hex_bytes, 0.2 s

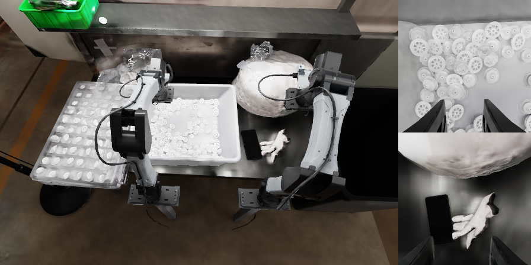R 333 595 442, 1 90 44, 100 1 -4, 46. L -156 764 586, 3 94 35, 100 -2 -4, 32. Camera 901, 0 88 48, 100 0 0

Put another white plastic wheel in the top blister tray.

80080080080080080087E7DD92A84E7DC7D7818A91
